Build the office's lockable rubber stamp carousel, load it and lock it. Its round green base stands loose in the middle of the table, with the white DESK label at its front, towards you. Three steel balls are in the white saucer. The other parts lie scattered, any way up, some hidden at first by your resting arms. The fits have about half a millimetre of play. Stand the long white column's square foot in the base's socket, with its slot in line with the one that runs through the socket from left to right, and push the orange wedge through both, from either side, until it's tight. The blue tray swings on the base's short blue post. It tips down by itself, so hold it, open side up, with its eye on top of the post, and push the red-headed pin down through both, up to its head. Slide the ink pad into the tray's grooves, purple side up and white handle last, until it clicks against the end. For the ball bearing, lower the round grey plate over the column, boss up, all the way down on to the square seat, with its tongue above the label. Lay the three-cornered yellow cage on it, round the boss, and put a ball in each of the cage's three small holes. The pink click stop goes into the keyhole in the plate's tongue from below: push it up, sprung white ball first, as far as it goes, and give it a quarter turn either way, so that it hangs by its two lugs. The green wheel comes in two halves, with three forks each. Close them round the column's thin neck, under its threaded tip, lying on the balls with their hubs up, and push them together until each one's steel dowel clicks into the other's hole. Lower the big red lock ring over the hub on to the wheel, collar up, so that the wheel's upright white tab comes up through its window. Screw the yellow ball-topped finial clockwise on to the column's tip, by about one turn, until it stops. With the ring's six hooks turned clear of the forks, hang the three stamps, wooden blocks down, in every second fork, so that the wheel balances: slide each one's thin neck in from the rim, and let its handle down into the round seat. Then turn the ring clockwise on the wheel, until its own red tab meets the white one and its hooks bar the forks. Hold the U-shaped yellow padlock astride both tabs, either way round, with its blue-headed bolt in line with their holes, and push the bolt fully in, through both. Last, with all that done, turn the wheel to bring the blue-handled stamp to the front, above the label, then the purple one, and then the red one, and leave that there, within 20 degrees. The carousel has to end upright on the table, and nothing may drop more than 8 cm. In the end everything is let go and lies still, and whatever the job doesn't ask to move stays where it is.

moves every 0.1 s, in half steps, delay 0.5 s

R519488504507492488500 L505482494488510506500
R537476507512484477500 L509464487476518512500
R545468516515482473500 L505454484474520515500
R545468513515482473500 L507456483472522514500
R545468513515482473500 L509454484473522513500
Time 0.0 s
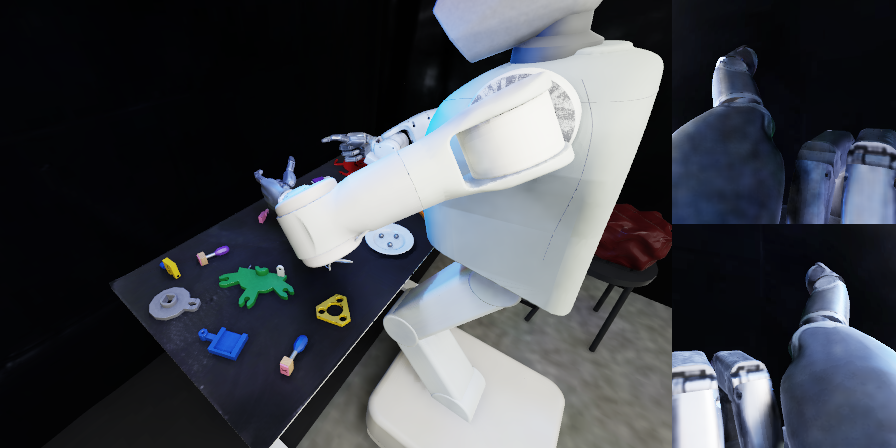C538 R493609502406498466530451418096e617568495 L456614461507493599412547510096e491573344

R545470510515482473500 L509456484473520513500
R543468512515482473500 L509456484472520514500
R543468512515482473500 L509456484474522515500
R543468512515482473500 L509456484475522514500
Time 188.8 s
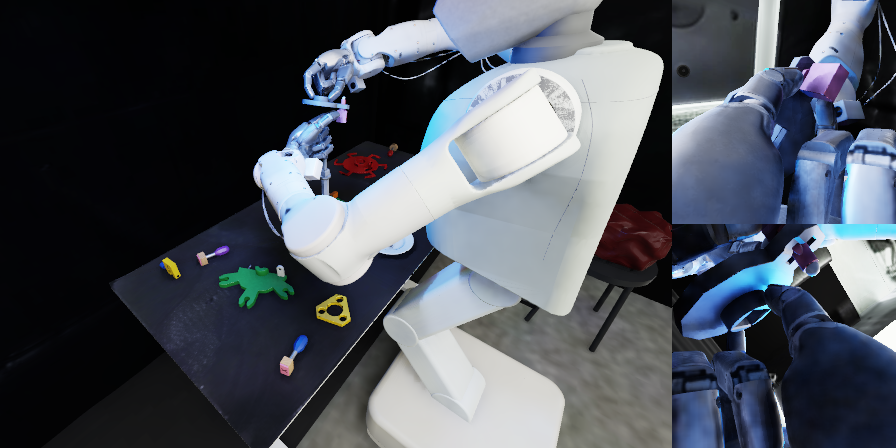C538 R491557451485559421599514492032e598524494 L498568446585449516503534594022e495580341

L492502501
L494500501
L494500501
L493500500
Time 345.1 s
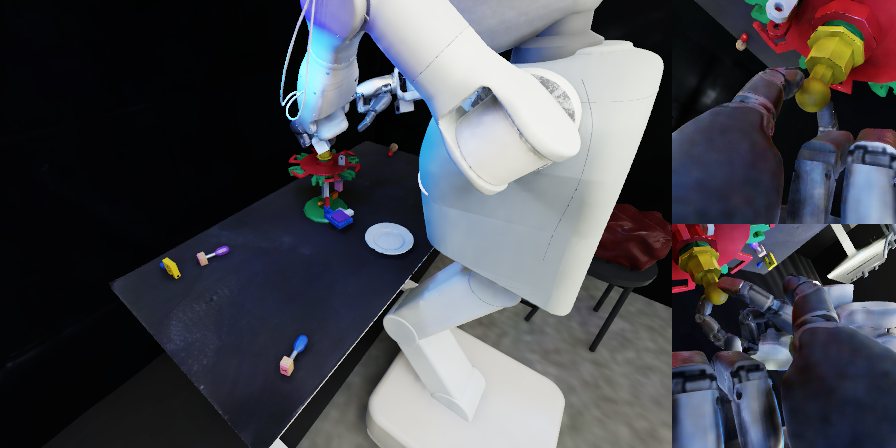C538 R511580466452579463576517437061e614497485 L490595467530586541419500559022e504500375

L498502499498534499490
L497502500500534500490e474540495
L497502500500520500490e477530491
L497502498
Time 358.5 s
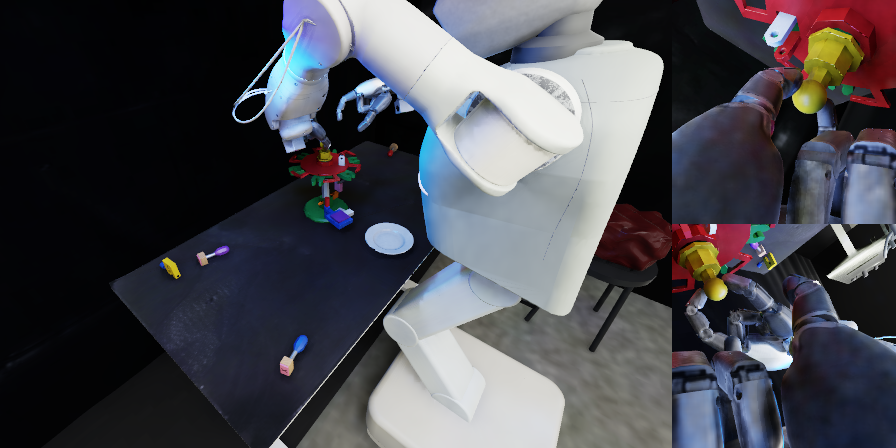C538 R511580466452579463576517437061e614497485 L490596467546586522456501590023e498509376

L500500500500500500514
hold
hold
L500500500500500500493
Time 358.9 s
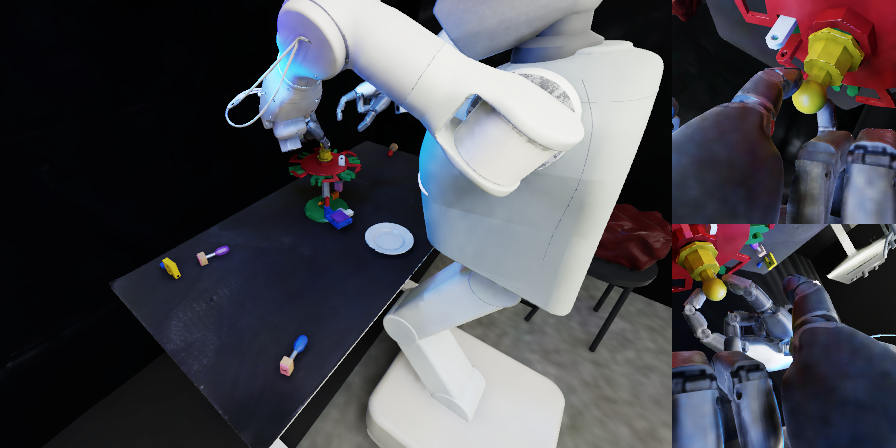C538 R511580466452579463576517437061e614497485 L489596467548586520460501592023e496512375

L500500500500500500491
hold
hold
hold
hold
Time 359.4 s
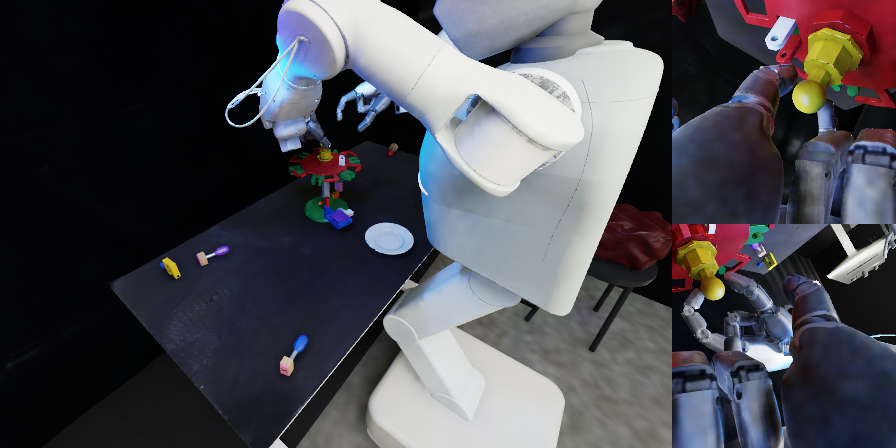C538 R511580466452579463576517437061e614497485 L489596467548586520460501592030e496512375

L500500500500494500515
L500500500500488500515
L500498500500476500508
L500498500500466500500e494484471
L500498500500464500500e496486472
L500498497500464500500
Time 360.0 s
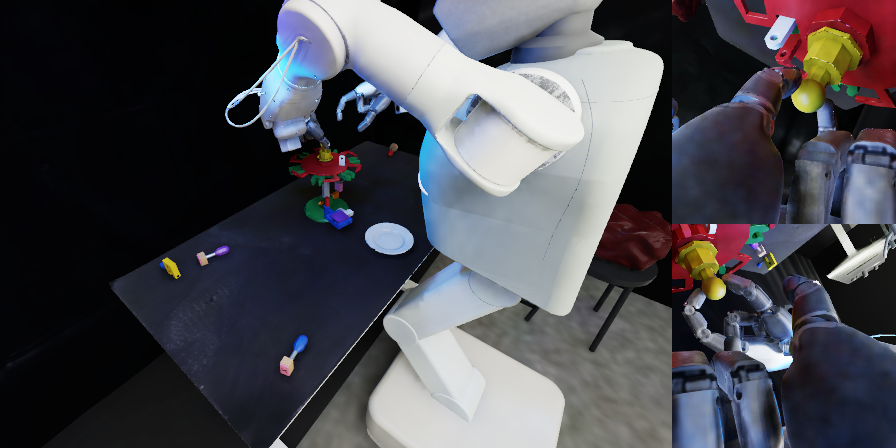C538 R511580466452579463576517437061e614497485 L489596467547586520460501591027e496512375

L501496498500464500500
L502498501500464500500
L502498501500464500500
L503498500500464500500
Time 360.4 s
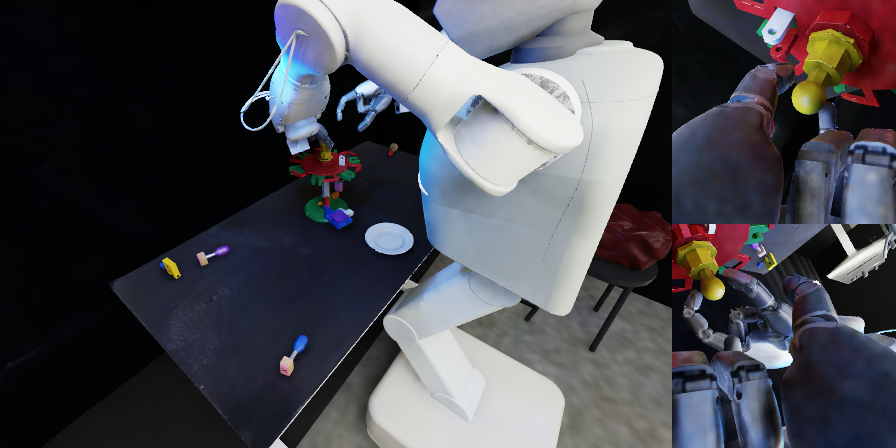C538 R511580466452579463576517437061e614497485 L489597467542586529442501582036e496509372

L502500501500462500500
L502500501500464500500
L504498501500464503500
L504496501499464504500
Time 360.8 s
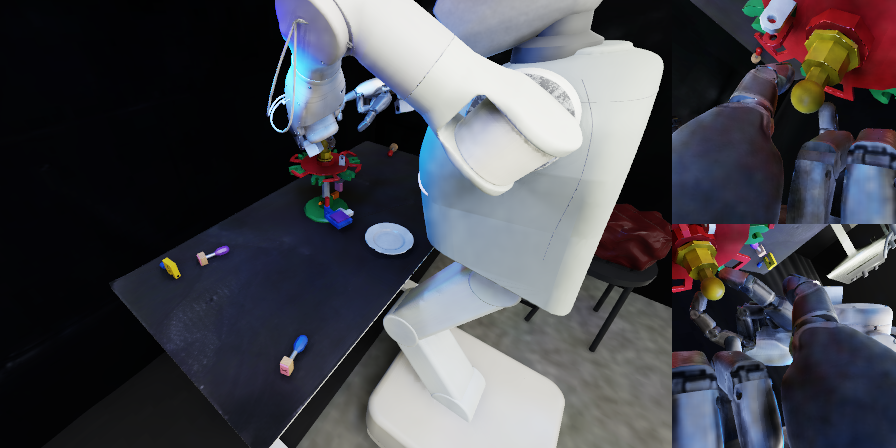C538 R511580466452579463576517437061e614497485 L490596466533586539422501563036e497505370

L504498501499482502462
L502500501500496500462
L500500500500500500481
L500500500500500500481
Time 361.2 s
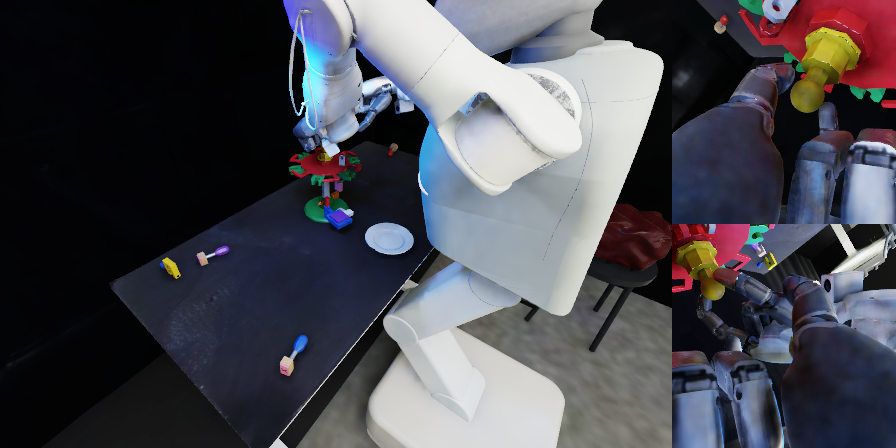C538 R511580466452579463576517437061e614497485 L490596466520586547408500539036e499503372

L500500500500500500481
hold
hold
hold
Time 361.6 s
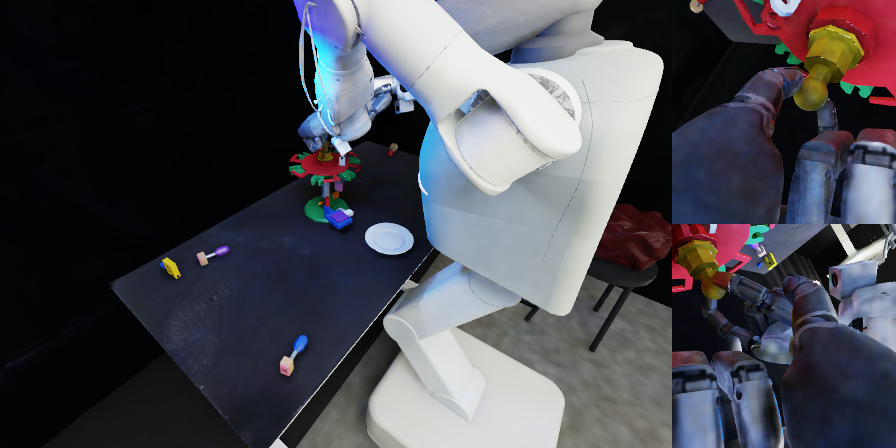C538 R511580466452579463576517437061e614497485 L490596467513586549404499528023e501502374

hold
L500500500500514500490
L500500500500530500490
L498500499500534500490
L498502499500534500490
L498502499500534500490
L498502499500534500490
L498502499500534500490
L498502499500534500490
L498502499500534500490
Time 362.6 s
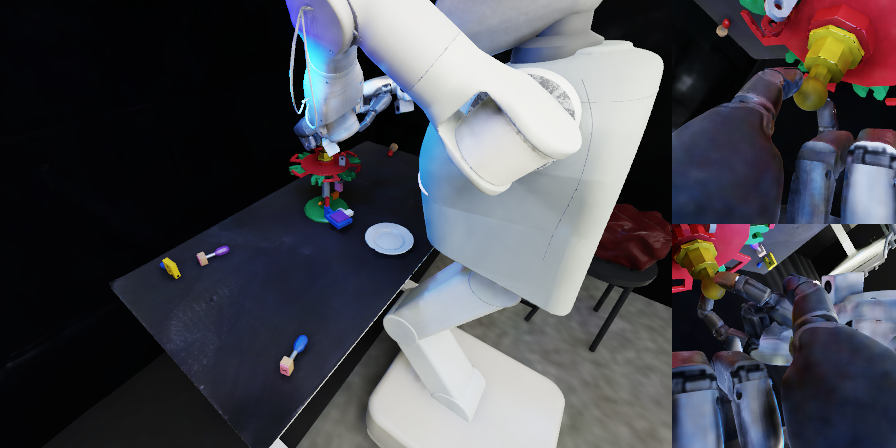C538 R511580466452579463576517437061e614497485 L490596467523586545412499547023e499503371

L500500500500500500490
L500500500500500500490
L500500500500510500490
hold
